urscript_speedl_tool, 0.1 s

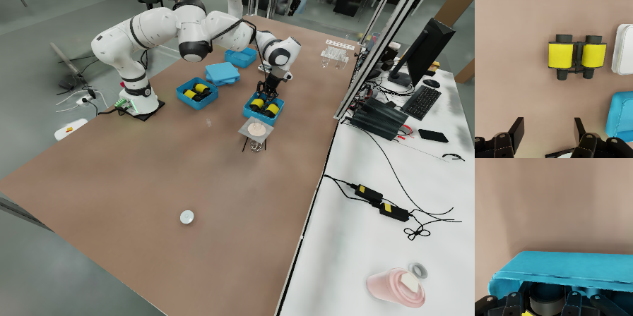R 194 748 984, -31 95 -6, 83 24 -50, 43. L 428 534 1727, -30 95 -11, -46 -24 -85, 62. Camera 776, 5 80 59, 100 -7 0

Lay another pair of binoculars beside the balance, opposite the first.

speedl(in_tool([-0.010, -0.008, -0.033, 0.01, -0.02, 0.00]), a=5) # right
rq_move(245) # right
speedl(in_tool([0.000, 0.000, 0.000, 0.00, 0.00, 0.00]), a=5) # left
rq_move(75) # left
